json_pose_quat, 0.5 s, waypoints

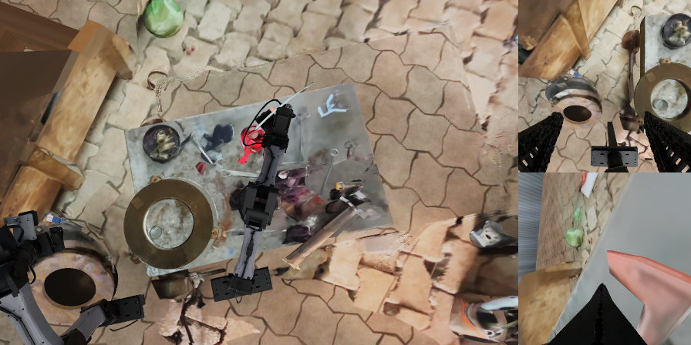R 598 -439 16, 73 14 -66, -55 -46 -70, 0. L 277 281 306, 45 2 -89, 1 -100 -2, 94. Camera 117 -317 1457, 18 -4 -98, -21 -98 0
{"right": {"position": [0.598, -0.439, 0.016], "rotation": [0.265, -0.795, 0.447, -0.313], "gripper": 0.000}, "left": {"position": [0.277, 0.281, 0.306], "rotation": [0.009, -0.973, -0.004, -0.230], "gripper": 0.094}}

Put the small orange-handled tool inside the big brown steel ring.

{"right": {"position": [0.601, -0.438, 0.027], "rotation": [0.269, -0.794, 0.440, -0.323]}, "left": {"position": [0.276, 0.281, 0.306]}}
